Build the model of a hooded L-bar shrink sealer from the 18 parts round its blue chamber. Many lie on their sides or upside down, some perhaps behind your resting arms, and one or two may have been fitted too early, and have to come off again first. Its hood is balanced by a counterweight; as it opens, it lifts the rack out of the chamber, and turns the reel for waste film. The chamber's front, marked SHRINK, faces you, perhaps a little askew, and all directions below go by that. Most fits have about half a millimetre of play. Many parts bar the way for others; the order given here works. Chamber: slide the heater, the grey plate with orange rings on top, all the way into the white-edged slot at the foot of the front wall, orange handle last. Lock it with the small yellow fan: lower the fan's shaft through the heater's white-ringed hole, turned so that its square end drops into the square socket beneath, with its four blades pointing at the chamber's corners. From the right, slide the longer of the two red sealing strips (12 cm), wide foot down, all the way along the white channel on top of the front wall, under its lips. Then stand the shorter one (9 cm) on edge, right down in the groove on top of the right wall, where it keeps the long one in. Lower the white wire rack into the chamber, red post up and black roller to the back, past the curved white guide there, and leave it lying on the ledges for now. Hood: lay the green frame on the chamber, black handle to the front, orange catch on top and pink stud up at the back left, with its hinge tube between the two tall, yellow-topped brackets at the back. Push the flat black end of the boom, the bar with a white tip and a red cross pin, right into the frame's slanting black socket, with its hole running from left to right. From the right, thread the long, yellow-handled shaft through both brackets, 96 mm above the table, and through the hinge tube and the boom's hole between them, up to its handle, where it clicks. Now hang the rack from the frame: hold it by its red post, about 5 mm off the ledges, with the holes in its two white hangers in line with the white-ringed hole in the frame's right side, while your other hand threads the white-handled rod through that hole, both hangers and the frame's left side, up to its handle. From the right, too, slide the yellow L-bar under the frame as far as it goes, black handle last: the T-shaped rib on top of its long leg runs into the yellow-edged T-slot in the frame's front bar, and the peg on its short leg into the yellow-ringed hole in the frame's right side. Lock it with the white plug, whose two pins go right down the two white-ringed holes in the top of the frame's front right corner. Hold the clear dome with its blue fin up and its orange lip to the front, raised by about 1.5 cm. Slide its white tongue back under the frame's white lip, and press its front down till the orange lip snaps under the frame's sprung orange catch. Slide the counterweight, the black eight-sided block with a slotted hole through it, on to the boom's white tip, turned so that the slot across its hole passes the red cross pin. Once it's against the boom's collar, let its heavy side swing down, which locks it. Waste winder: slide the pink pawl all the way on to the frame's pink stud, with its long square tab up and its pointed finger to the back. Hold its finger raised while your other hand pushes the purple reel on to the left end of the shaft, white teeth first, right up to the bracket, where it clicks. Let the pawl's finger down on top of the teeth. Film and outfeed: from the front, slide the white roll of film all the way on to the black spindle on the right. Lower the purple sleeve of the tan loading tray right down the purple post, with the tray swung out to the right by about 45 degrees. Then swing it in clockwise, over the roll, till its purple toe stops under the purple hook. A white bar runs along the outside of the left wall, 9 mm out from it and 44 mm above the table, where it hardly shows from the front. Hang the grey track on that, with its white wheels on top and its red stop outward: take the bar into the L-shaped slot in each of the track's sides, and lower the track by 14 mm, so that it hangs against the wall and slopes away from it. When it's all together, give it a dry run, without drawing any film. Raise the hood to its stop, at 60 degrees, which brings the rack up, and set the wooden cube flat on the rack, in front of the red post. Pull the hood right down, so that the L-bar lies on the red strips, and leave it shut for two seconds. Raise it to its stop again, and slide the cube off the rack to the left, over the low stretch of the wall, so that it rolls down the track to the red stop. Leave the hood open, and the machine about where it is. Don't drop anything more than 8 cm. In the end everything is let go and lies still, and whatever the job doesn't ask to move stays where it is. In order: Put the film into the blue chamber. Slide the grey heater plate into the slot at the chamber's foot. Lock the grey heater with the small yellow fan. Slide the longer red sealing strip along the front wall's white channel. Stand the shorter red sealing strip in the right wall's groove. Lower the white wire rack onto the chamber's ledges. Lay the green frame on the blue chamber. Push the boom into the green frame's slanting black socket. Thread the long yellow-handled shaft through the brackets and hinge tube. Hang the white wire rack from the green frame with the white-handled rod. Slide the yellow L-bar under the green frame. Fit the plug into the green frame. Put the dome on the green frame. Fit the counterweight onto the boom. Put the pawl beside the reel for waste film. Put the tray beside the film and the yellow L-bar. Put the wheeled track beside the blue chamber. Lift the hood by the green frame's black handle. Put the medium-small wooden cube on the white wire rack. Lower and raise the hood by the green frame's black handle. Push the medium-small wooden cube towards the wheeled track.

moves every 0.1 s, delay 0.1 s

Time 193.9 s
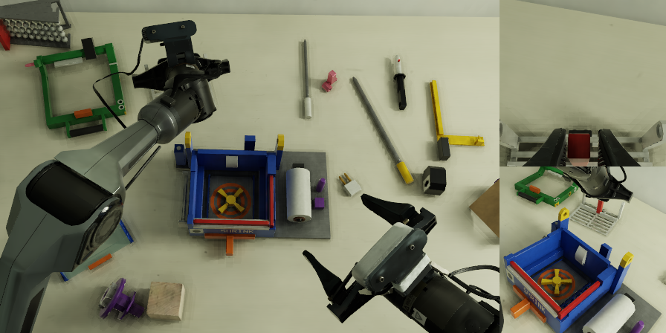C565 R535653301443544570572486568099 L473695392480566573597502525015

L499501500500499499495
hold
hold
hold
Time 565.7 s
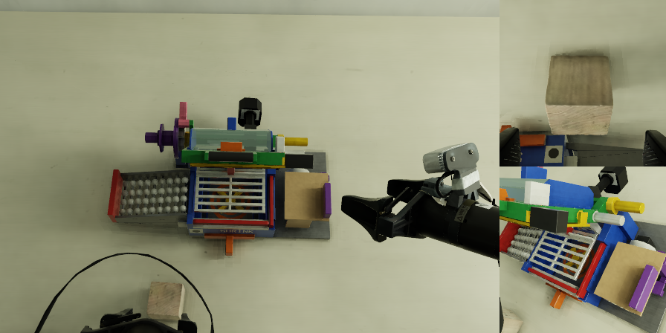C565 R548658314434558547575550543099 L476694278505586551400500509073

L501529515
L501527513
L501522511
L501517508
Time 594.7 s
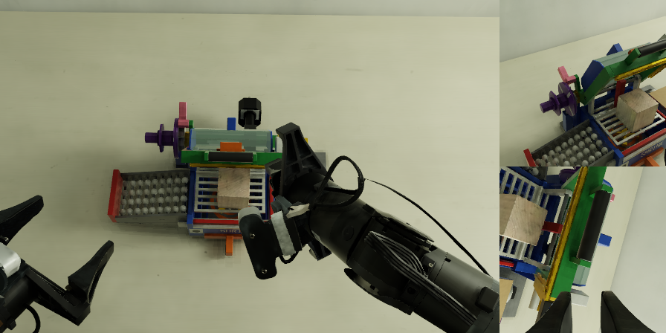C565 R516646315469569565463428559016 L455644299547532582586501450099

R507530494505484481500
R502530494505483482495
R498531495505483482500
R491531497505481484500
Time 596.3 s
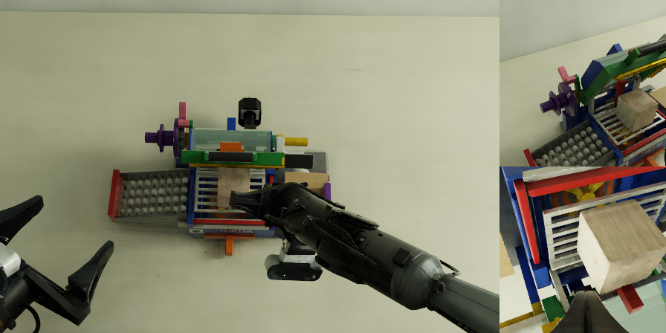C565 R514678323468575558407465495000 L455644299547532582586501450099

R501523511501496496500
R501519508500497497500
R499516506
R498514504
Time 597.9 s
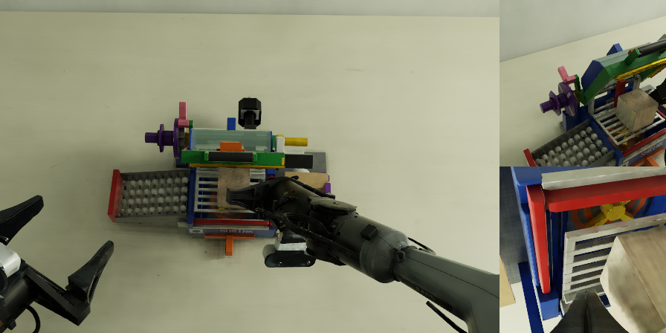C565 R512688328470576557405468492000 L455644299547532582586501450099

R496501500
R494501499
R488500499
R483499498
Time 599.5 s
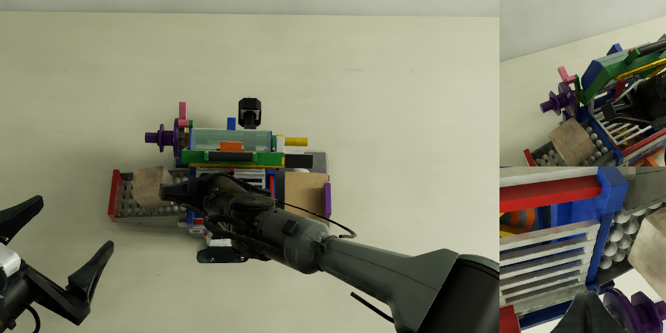C565 R487687330468575558406466491000 L455644299547532582586501450099

R491501496
R493501496
R494501497
R493501496
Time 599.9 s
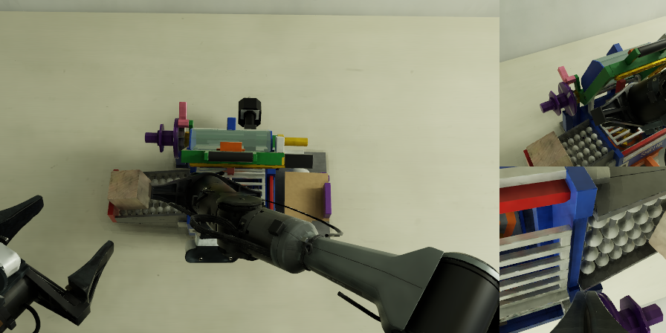C565 R484688330468575558406466492000 L455644299547532582586501450099

R493501496
R494501496
R497501496
R499501496
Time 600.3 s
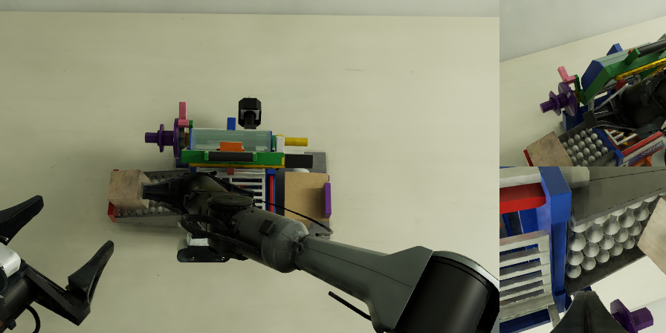C565 R482688330468575558406466492000 L455644299547532582586501450099

R501501496
R501501496
R501501496
R501501496
R501500497
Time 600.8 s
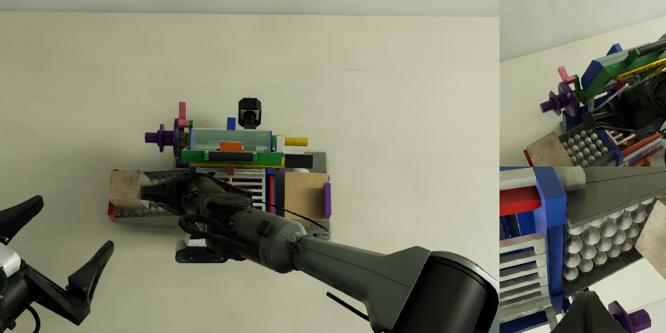C565 R482688329469576558406467492000 L455644299547532582586501450099

hold
hold
hold
R503492495
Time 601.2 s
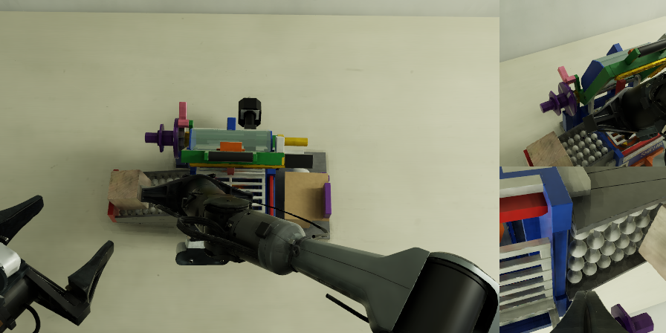C565 R482688329470576558405468492000 L455644299547532582586501450099

R506485490
R511472481500500502500
R516463474500501503500
R518459476499504507500
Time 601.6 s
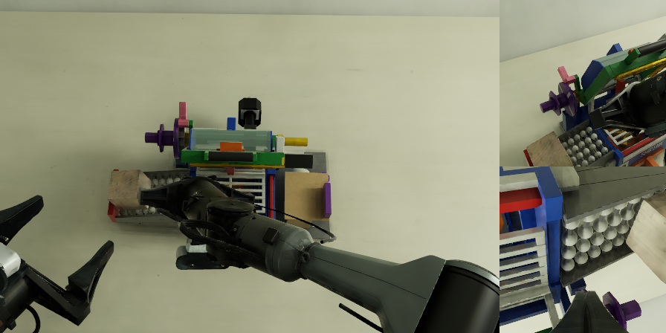C565 R484679323468575558406465492000 L455644299547532582586501450099

R517458481498507511500
R517459488497510516500
R516460492496513519500
R517463493495514520500
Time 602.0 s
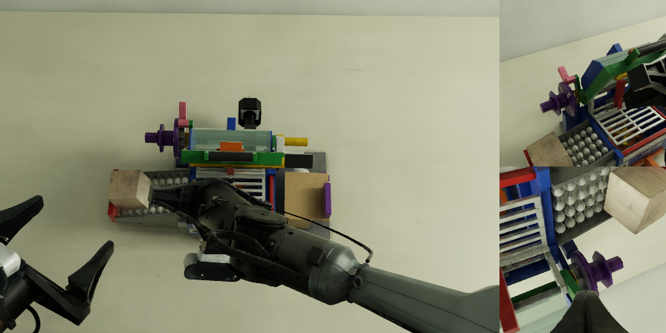C565 R488666319463571560412453500000 L455644299547532582586501450099

R518465494494514520500
R521468494493515520500
R523471496492516520500
R526474498491516519500
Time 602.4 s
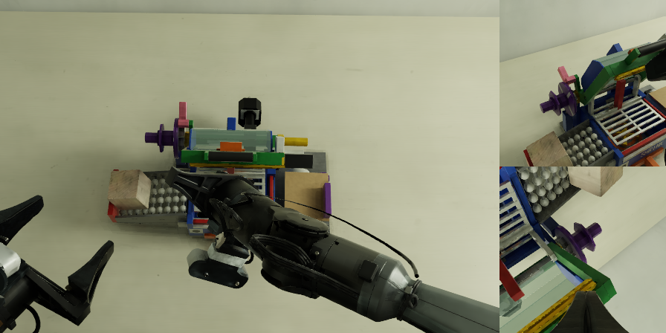C565 R494653317456565562427434518000 L455644299547532582586501450099

R527477499491516519500
R528479498490516518500
R528481498490516518500
R529483498490516518500
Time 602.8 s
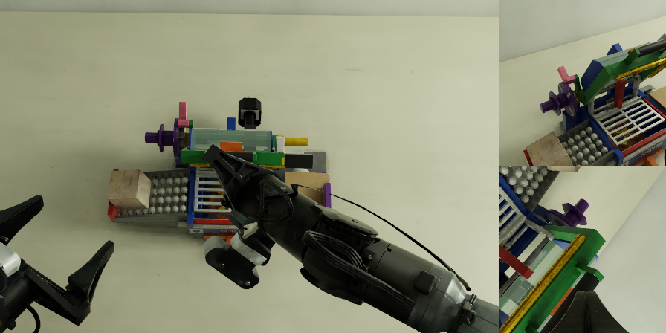C565 R500646316454562564443424533000 L455644299547532582586501450099

R529486497489516518500
R529488496489516518514
R528489496488516518507
R528491495488516518508
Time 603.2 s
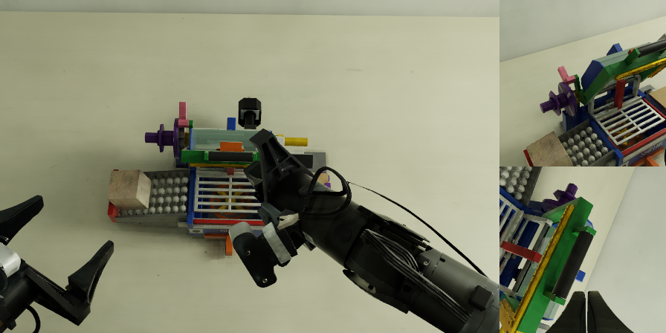C565 R509641315453560565465420549008 L455644299547532582586501450099

R528492494489516519500
R527494493489516519512
R527495493489515519509
R526496493489515519514
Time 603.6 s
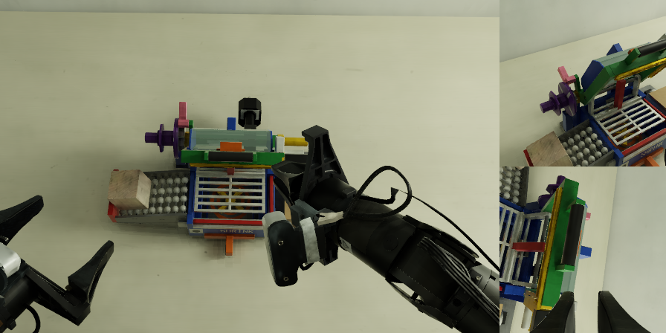C565 R517638313452558566490421561019 L455644299547532582586501450099

R525497491489514520510
R524498490490514521514
R524499490490514521510
R522500490491514521513
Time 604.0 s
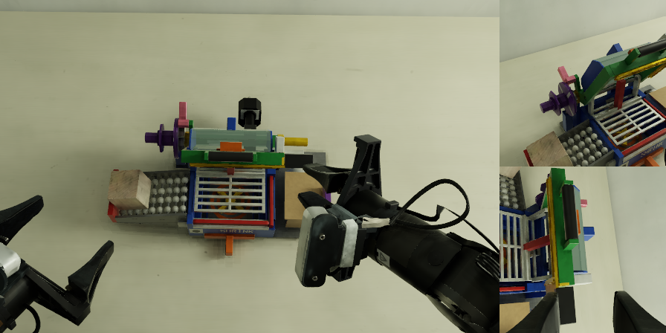C565 R527637308451555567519431570040 L455644299547532582586501450099

R521499491492513522509
R520500491492513523514
R519501491493513523510
R518503490493513523514
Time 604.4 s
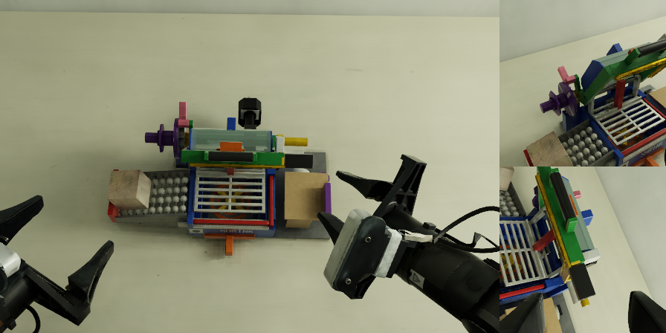C565 R533639304449551569543445572057 L455644299547532582586501450099

R519503491494513523509
R519504493494513522513
R519504494494513522510
R518505494494513523514
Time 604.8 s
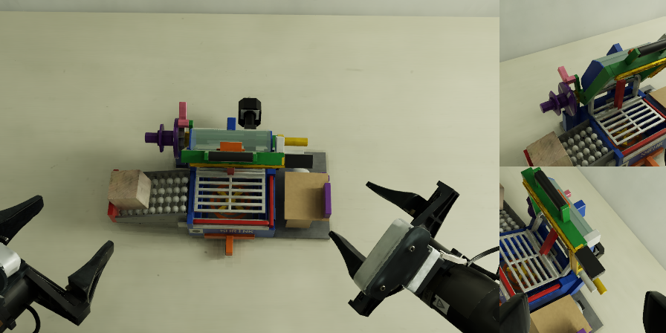C565 R540641301449545573563462568075 L455644299547532582586501450099

R517505494494513523510
R511502497496510516505
R510502498496509515510
R510502498497508513509
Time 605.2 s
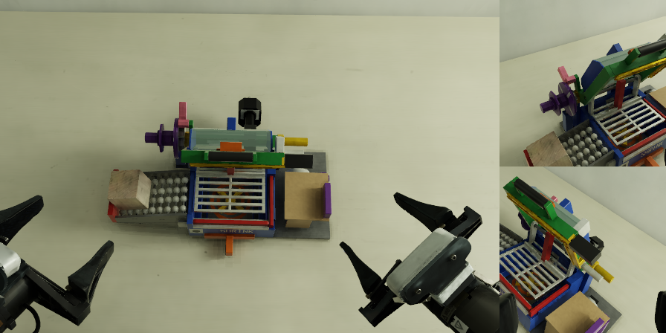C565 R544642299449540576576478562086 L455644299547532582586501450099

R510504497498508513500
R506502498499505510500
R505501499500505509510
R505501499500505509510
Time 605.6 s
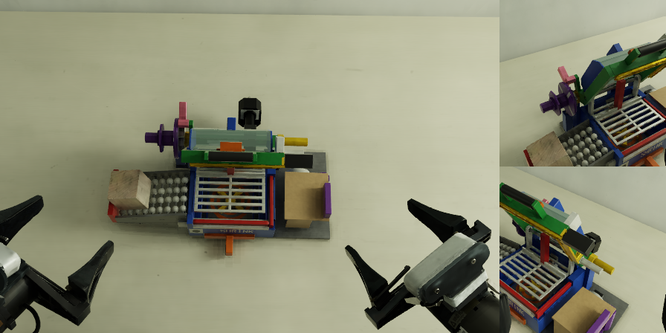C565 R547644298451538578582491556097 L455644299547532582586501450099

R506502499499506510505
R506502498499506511500
R504501498500504508500
R502499499501503505500
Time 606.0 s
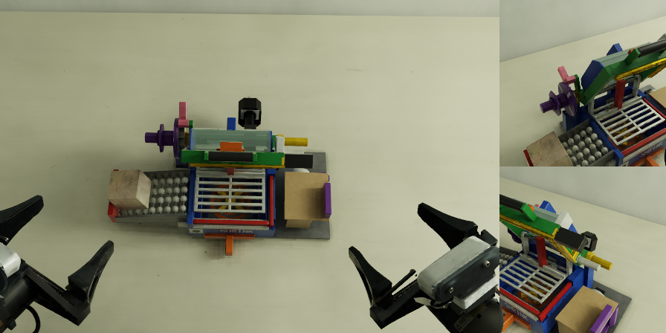C565 R549645297452535580586500552099 L455644299547532582586501450099

R500498500502501503500
hold
hold
hold
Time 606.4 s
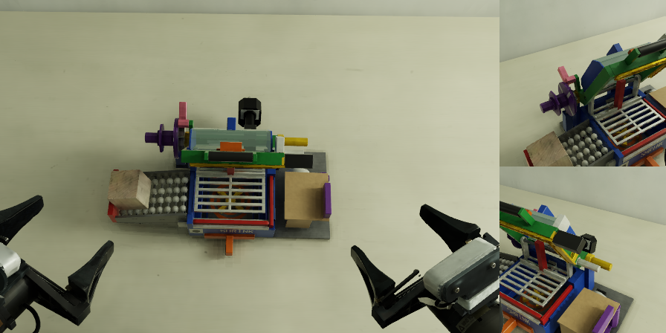C565 R549645297452534581586501551099 L455644299547532582586501450099

hold
R499499499
R499499499
hold
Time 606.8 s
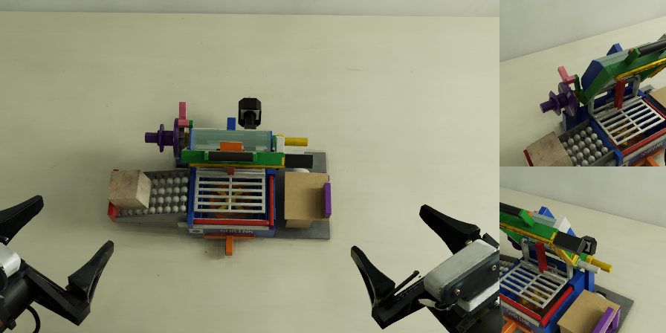C565 R549645297451533581586501551099 L455644299547532582586501450099

hold
hold
hold
hold
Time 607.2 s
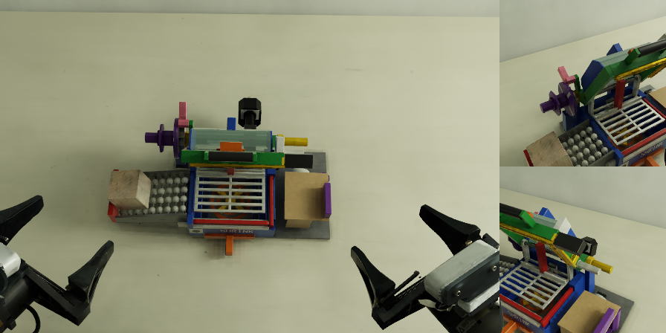C565 R549645297451533581586501551099 L455644299547532582586501450099

hold
hold
hold
hold
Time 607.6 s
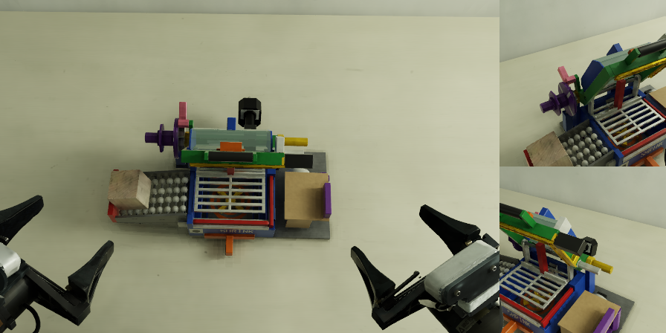C565 R549645297451533581586501551099 L455644299547532582586501450099

hold
hold
hold
hold
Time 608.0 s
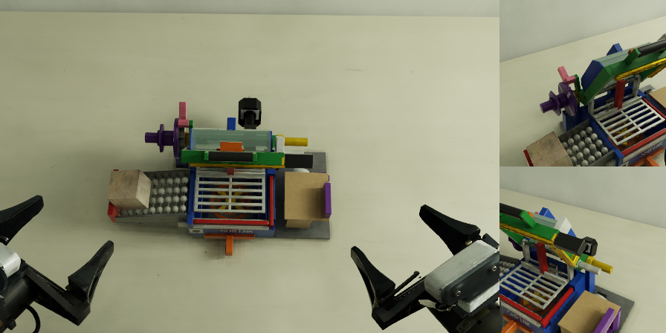C565 R549645297451533581586501551099 L455644299547532582586501450099

done
